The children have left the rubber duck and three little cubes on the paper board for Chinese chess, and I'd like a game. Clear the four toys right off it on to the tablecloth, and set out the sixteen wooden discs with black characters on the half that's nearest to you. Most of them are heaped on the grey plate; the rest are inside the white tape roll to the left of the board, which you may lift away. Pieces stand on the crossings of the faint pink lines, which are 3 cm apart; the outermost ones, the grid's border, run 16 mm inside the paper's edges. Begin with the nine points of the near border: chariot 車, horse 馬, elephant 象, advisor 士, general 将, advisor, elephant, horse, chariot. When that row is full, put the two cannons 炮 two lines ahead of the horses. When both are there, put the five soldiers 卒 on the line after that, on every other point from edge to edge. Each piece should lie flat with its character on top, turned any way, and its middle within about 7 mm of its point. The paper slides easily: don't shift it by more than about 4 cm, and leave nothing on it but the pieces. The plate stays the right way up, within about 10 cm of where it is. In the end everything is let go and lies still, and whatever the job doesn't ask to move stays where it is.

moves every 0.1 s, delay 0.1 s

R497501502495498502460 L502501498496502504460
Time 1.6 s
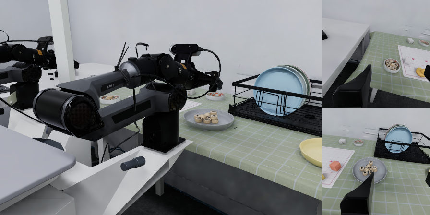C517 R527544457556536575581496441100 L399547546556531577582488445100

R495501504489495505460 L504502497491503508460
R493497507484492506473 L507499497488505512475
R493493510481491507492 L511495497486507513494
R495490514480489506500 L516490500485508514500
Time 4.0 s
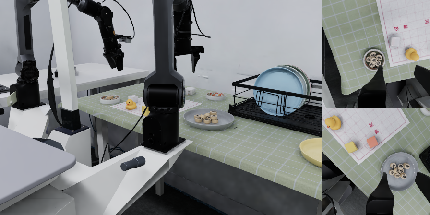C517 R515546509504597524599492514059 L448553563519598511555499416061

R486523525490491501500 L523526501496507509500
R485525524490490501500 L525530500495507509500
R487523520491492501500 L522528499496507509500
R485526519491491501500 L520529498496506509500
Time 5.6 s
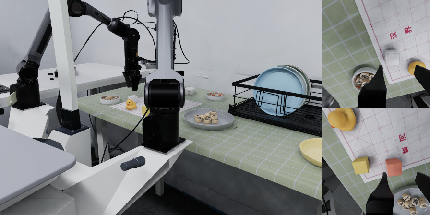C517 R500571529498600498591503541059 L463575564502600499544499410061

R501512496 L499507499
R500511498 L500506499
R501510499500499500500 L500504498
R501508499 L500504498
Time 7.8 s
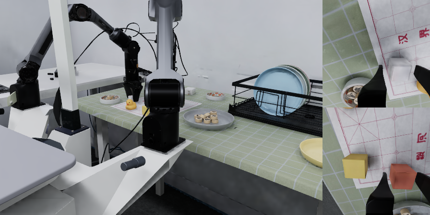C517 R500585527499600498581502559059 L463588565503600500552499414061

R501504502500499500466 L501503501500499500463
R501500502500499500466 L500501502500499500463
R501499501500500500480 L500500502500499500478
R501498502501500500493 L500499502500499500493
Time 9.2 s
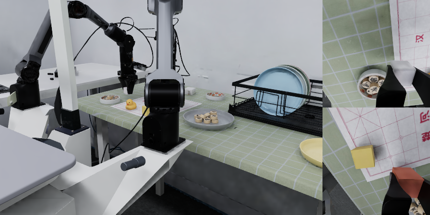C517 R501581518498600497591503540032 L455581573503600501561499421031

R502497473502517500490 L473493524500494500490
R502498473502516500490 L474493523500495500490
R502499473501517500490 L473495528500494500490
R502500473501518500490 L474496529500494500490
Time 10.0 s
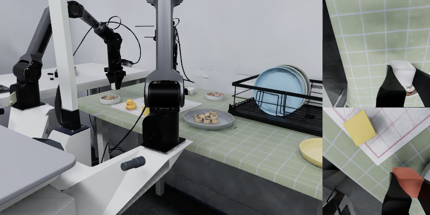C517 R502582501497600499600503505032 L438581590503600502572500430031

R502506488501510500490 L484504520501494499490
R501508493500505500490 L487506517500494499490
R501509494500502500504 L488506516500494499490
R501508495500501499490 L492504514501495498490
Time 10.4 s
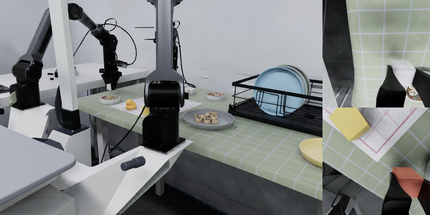C517 R502584498497600500600503495032 L432583596502600501576500435031

R501509494499501499493 L495505507501497498490
R501508495499501500493 L498506502
R500508495499500500493 L499507498499499499490
R500507495 L498508495
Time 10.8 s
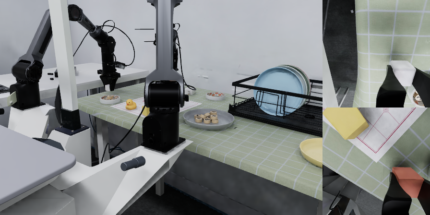C517 R502585497497600500600503494032 L430585598502600503578500438031

R500506495 L498507496
R500505495 L498507497
R500504496 L499508498
R500503496 L499507498
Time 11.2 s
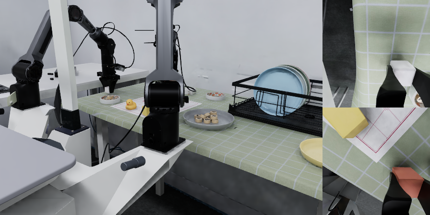C517 R502587497497600500600503494032 L429588597502600502578499438031

R500503496 L499505498
R500503496 L499502499
R500502497
R500501498
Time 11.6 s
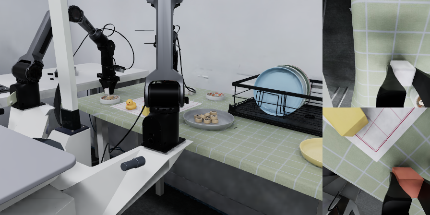C517 R502587496497600500600503494032 L429589597502600502578499438031

hold
hold
hold
hold
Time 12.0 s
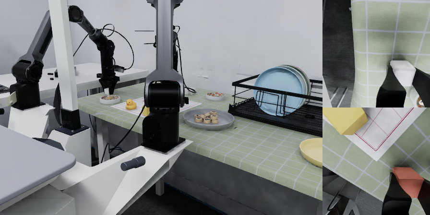C517 R502587496497600499600503494032 L429589597503600501578499438031

hold
R500500500500501500527 L500499500500500500530
R500500500500501500527 L500500500500500500530
R500500500500500500517 L500500500500500500519
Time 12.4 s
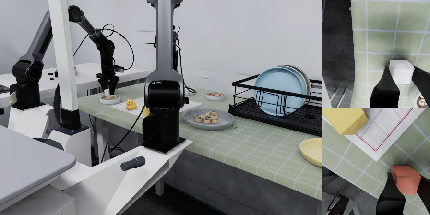C517 R502587496497600499600503494049 L429589597503600501579498438049

hold
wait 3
R500489502 L502488501
R501479504501500500500 L503476502501500500500
R501469504 L502470502
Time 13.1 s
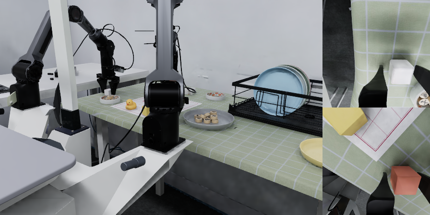C517 R502587496497600499600503493058 L429589597503600501579498438059

R500462504 L502466502
R494462509501492500500 L503467491501502500500
R488464513501484500500 L504468480500504501500
R481470520501479500500 L508471469500505501540
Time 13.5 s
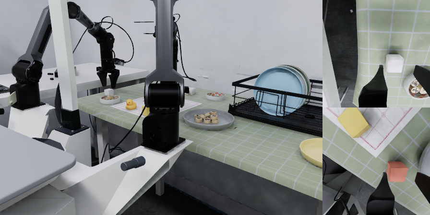C517 R502577498498600500600502497058 L430579597504600502578498438059

R476476525500478500500 L511476461500505500540
R480483520500484501500 L509484469500503500526
R479488522499485501500 L509489469500502500507
R476490525499484500500 L510493464500502500500
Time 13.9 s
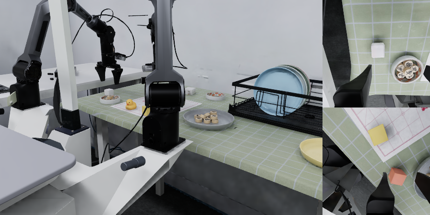C517 R495570505498600501598501519058 L433573586504600502575498433099

R478491524499486500500 L508495468
R475493526499484500500 L510498469501502500500
R475496526499483501500 L510501472501502500500
R480497520499486501500 L508501479
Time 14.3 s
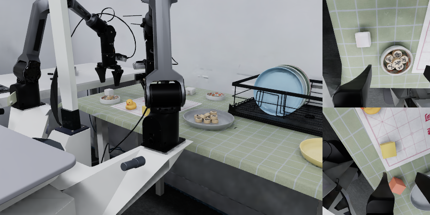C517 R488569513499600500594501535058 L435573575503600500573498432099

R483499517499486500500 L504505488
R484500516499486500500 L501507496
R484501515500486501500 L500508499
R488500511500490501500 L500506500
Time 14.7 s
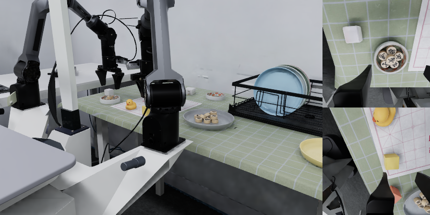C517 R483570519499600499587501550058 L436575571503600500573498431099

R493502505500495501500 L499506500
R496504501 L499506500
R497505500 L499506500
R498507498 L498506501
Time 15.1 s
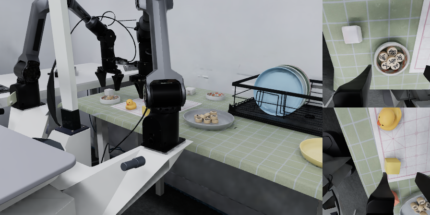C517 R482571520499600498584501555058 L436576571504600501573498431099

R497505499 L498505500
R497505499 L499504500
R498506500 L499503500
R498506500 L499503500
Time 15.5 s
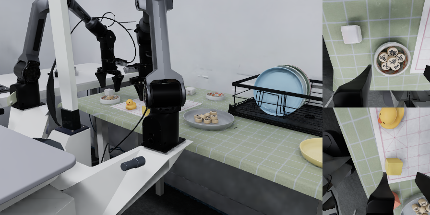C517 R482573520499600498584502555058 L436577570504600501573498431099

R498504500 L500502500
R498501500 L500502500
R497500500
R498499500
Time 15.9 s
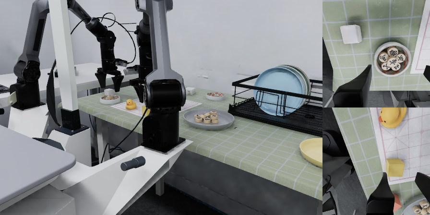C517 R482575520499600498583502555058 L436578570504600501573498431099

R498499500
hold
hold
hold
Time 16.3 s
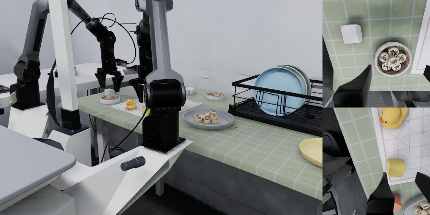C517 R481575520499600498583502555058 L436578571503600501573498431099

R497509500 L498510500499500501500
R495520499500498500500 L497521499
R496531500 L497532500
R499538500 L498538500
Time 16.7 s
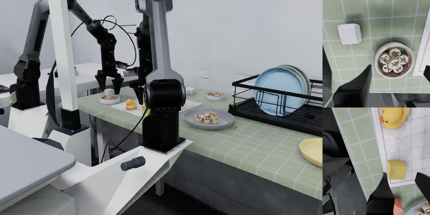C517 R481578520498600498583502556058 L435582570503600500573498431099

R500528501 L499528500
R501516501 L500516500
R501506501501500500466 L500505500501500500482
R500502501501500500466 L499502500500500500482
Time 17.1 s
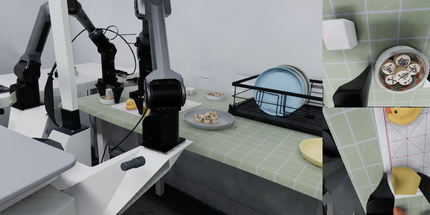C517 R481587519498600498583503556051 L435590571502600500573499432095

R500501500500500500480 L499501499500500500491
R500501500500500500494 L499501498500501500491
R500501500500500499494 L499501498500500500491
R500500500500500499494 L498501498
R500486501500500500504 L500490500
R500472503501500500500 L501479501501500499490
R514475506500508500500 L501471501
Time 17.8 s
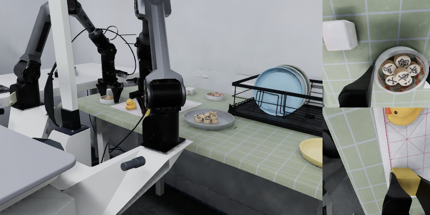C517 R481586519498600498583503556031 L435590571503600501573499432090

R527481510500515500500 L501466501
R539488513500520500500 L506469509500500500490
R544491513500522500500 L511473517
R533494510500516500500 L510480516
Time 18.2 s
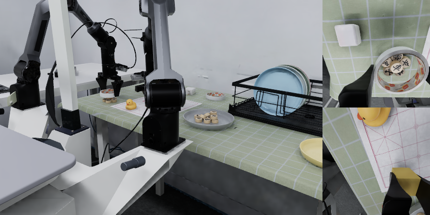C517 R489581523498600499590502544031 L437582572503600501573499432090

R533496509500515500500 L512486520
R536497510499515500500 L513490524
R536497510499515500500 L513491525
R539497510499516500500 L515493528
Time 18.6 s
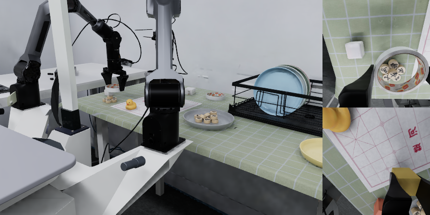C517 R500580527498600500596502529031 L442578578504600502573499432090

R540497510500516500500 L517496530
R539497510500515500500 L517497530
R541497511500516500500 L516501529
R542498511499517500500 L516504529
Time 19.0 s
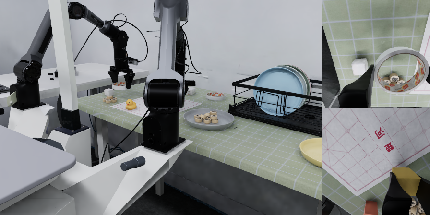C517 R513580531498600500599502513031 L448578588504600502573499432090

R538498509499516501500 L513505525
R539499509499517501500 L512509522
R538499509500518501500 L510512520
R530499507500515500500 L507510516
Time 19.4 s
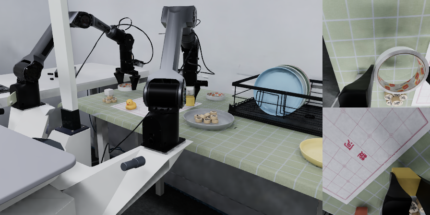C517 R526581535498600500600502496031 L453583596503600501573499432090

R527499505500515500500 L502509509
R524499505499514500500 L499506504
R523500505499513501500 L498505503
R519499503500511501500 L498503502
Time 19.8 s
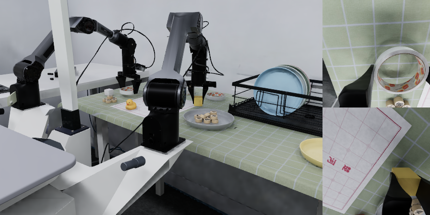C517 R534582538498600501598502481031 L454587597502600500573499432090

R512502500500507500500 L498504502
R506505499500505500500 L498503502
R503506499 L498503502
R502507498 L498503502
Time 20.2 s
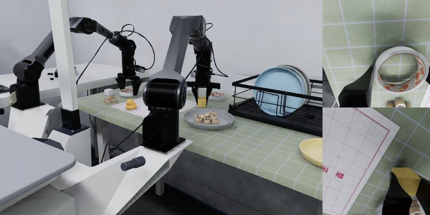C517 R538584538498600500597502474031 L454589597502600500573499432090

R502505499 L499501503
R501505499 L499499503
R501506499 L499498503
R501506499 L499497503
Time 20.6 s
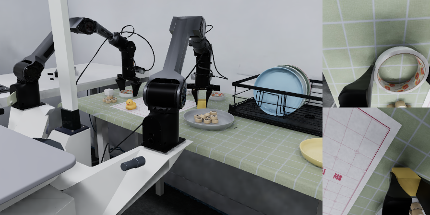C517 R538586537497600500596502474031 L454590597502600500573499432090

R501504500 L499497503
L499498503
L499498503
L500498502
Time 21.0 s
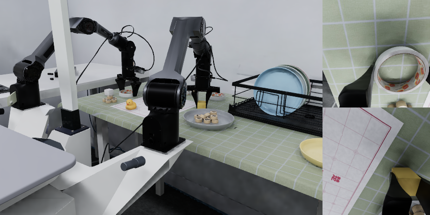C517 R538587537497600500596503473031 L453590597502600500573499431090

L501498500
L502498500
L502498500
L502498500
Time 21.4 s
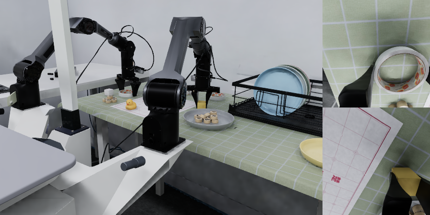C517 R538587537497600500596503472031 L453590598502600500573499432090

L502499500
hold
hold
hold
R500499500500499500528 L500499500500500500514
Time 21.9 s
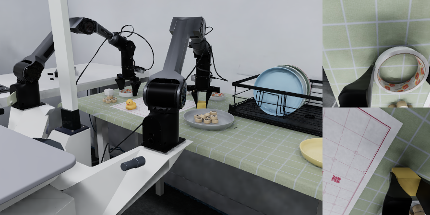C517 R538587537497600500596503472031 L453590598502600501573499432090

R500499500500499500528 L500500500500500500510
R500500500500499500517 L500500499500500500507
hold
hold
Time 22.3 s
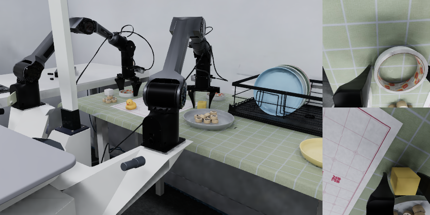C517 R538587537497600500596503472058 L453590598503600501573499432099

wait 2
R500487501 L500484501
R500475502501500500500 L500468501501500499500
R500466502 L503462490501499499500
R500459501 L504463477499498500500
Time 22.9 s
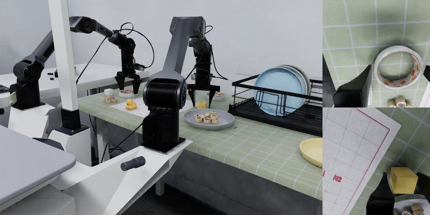C517 R538585538498600500596502472058 L454585598503600502573499432099

R500464496503492498500 L506470466499496500469
R499472491504485497500 L506477459499495500469
R499483491503487498500 L504486470499495500483
R499488489501486499477 L504490471500495500500
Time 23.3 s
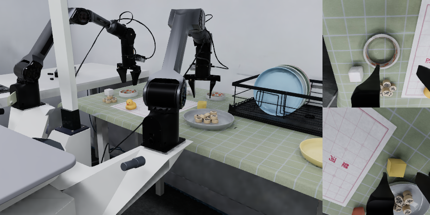C517 R537575536498600502598502481058 L456575588504600502575498434070

R497488486499486500477 L504491466499495500500
R497488485498485500489 L503491467499495500500
R496488484498485500500 L506492464500496500500
R495489481498484500500 L507493461500496499500
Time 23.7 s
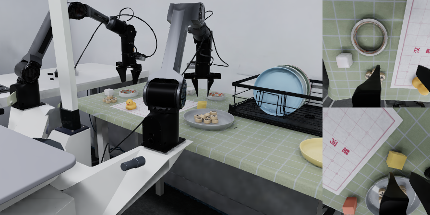C517 R536572532498600501600502496036 L457571578503600501578498437069

R494490480498485500500 L507495462500495499500
R495491480499484500500 L507496461500495499500
R495492481501484499500 L507498460501495500500
R496493483502485499500 L506499464501495500500
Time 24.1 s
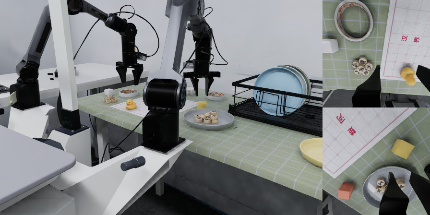C517 R534570524498600498599503514036 L459570564503600501580498440069

R495494481502483499500 L506500463500495500500
R495495478502481499500 L506501462500495499500
R496496483501485499500 L504501471500496499500
R496497484501484499500 L505503471500495499500
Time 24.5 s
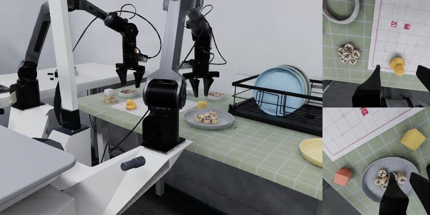C517 R532569517498600498595502532036 L461570551503600501583498444069

R495498484501484499500 L505504472500495499500
R496499486501485499500 L504504477500495500500
R496501485501484499500 L501510486
R496502485501483499500 L498514494
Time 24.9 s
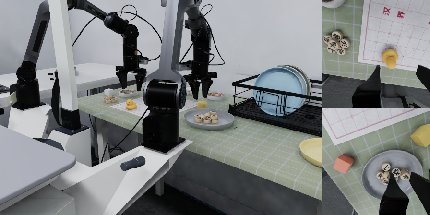C517 R530570511499600498588502548036 L463571543503600501585498447069

R497501488501486500500 L497513498
R498503493501492500500 L497512500
R499505497501496500500 L498510501
R499506498 L497510501
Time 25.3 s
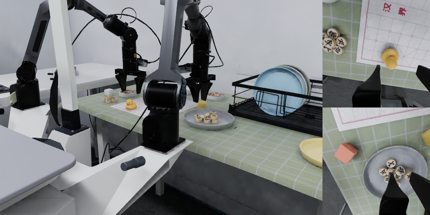C517 R529572507499600498580502559036 L462573542504600501585497448069

R499507498500499500500 L497510502500499502500
R499506499 L497509502
R498507498 L497508501
R498509498 L497506501
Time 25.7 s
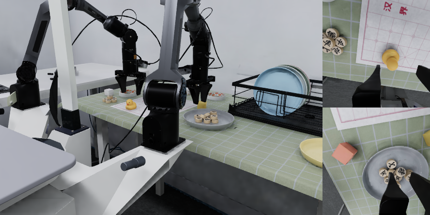C517 R529573507500600499580501560036 L462575542504600501585497448069

R497509497 L498505501
R498507498 L498506501
R498504498 L498505501
R498503499 L498504501
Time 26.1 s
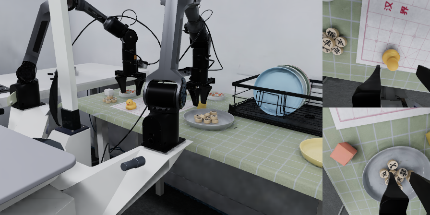C517 R529575507500600499580501560036 L462575542503600501586498448069

R498503498 L499503501
R498503498 L499502500
R498503499
R498502500
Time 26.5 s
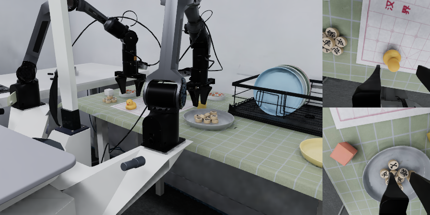C517 R529575506499600499580501560036 L462576542502600501586498449069

R499501500
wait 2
L500512500500498500500
L500523500500497500500
L500534500
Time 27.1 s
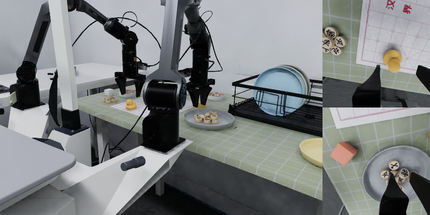C517 R529575506499600498580502560036 L461578542502600501586499450069

L500538500
L501527501
L501514501
L502504501501499499462
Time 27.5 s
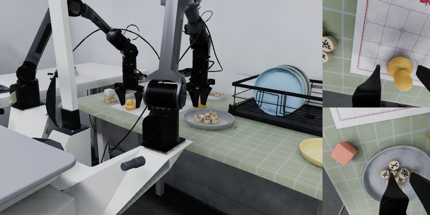C517 R529575506499600498580502560036 L461589542502600501587499451069

L501501500500499500462
L500500500500500500477
L500500500500500500494
L500500500500500500494
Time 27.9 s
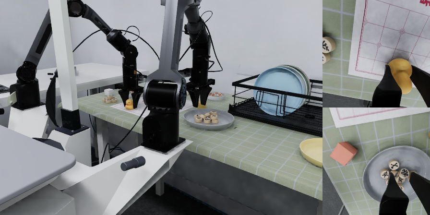C517 R529575506499600498580502560036 L461589542502600502588499452037

L500500500500500500494
R497500505500496500500 L502486501500500500504
R494501510501492499500 L503472501500500499500
R493504511501489500500 L492470509
R494506512501488500500 L479472516500500500500
R497504509501491500500 L481482514
R499510504501496500500 L476488516
